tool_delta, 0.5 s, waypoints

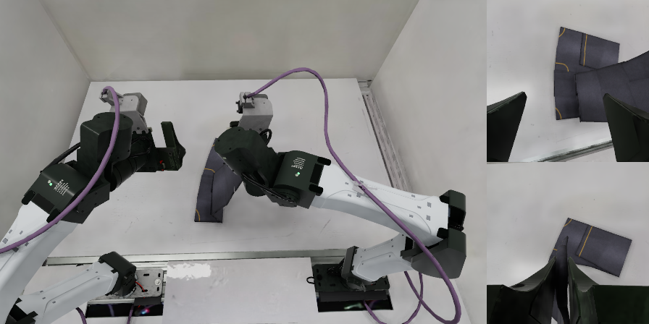R -9 540 371, -22 36 91, 97 17 17, 12. L -177 547 350, 25 51 82, 96 -25 -13, 86. Camera 856, 1 87 50, 100 -1 0

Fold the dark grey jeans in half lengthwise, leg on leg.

R628467469514508528488 L500500500
